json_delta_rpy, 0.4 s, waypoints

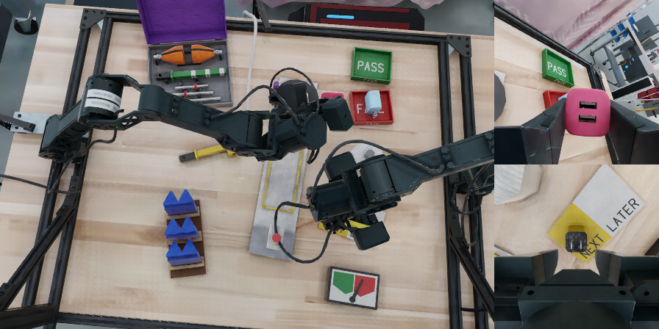R -94 -175 89, 0 0 -100, -91 -42 0, 42. L 115 -123 148, 70 -62 -34, -19 -63 75, 32. Camera -258 27 964, 26 2 -97, 8 -100 0

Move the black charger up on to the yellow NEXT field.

{"right": {"position": {"x": 0.1, "y": -0.2, "z": -0.3}, "rotation": {"roll": 0.0, "pitch": 0.0, "yaw": -0.1}, "grip": 0.52}, "left": {"position": {"x": 29.8, "y": 3.8, "z": -34.1}, "rotation": {"roll": 24.7, "pitch": 0.4, "yaw": -9.2}, "grip": 0.26}}
